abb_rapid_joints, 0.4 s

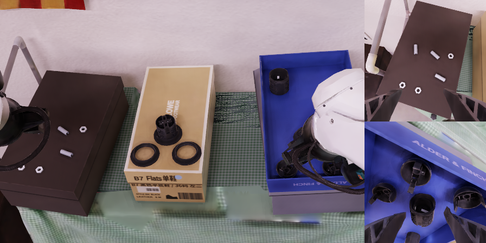R joints 38 -69 -41 -86 -40 -43 23, 563 -48 179, 46 13 -88, -50 86 -13, 53. L joints -61 -68 105 -75 -157 41 -12, 537 442 233, 46 9 -88, 18 -98 0, 57. Camera -2 3 957, 61 18 -78, 11 -98 -14
T_ROB_R: MoveAbsJ [37.6,-68.6,-40.7,-86.0,-39.5,-42.8,22.8], vmax, fine, tool0;
T_ROB_R: g_MoveTo 52.9;
T_ROB_L: MoveAbsJ [-61.1,-67.6,104.8,-75.3,-156.6,41.4,-11.9], vmax, fine, tool0;
T_ROB_L: g_MoveTo 57.0;

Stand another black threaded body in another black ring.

T_ROB_R: MoveAbsJ [36.9,-68.0,-40.7,-85.1,-40.2,-42.6,20.4], vmax, fine, tool0;
T_ROB_R: g_MoveTo 53.4;
T_ROB_L: g_MoveTo 58.0;
